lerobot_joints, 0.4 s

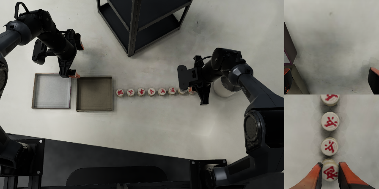R joints 4 105 -56 10 49 -99, 290 -218 45, -4 13 -99, 98 18 -1, 24. L joints -10 110 -65 -25 53 -84, 331 185 29, 2 -32 -95, 100 5 0, 100. Camera -2 0 858, 28 -6 -96, 11 -99 9
{"right_j1.pos": 3.5, "right_j2.pos": 104.8, "right_j3.pos": -55.8, "right_j4.pos": 10.3, "right_j5.pos": 48.9, "right_j6.pos": -99.4, "right_grip.pos": 24, "left_j1.pos": -10.5, "left_j2.pos": 109.8, "left_j3.pos": -64.9, "left_j4.pos": -24.9, "left_j5.pos": 53.5, "left_j6.pos": -84.0, "left_grip.pos": 100}

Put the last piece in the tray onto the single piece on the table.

{"right_j1.pos": 2.2, "right_j2.pos": 107.0, "right_j3.pos": -54.8, "right_j4.pos": 10.2, "right_j5.pos": 46.8, "right_j6.pos": -101.0, "right_grip.pos": 12, "left_j1.pos": -10.5, "left_j2.pos": 109.8, "left_j3.pos": -64.9, "left_j4.pos": -24.9, "left_j5.pos": 53.5, "left_j6.pos": -84.0, "left_grip.pos": 100}
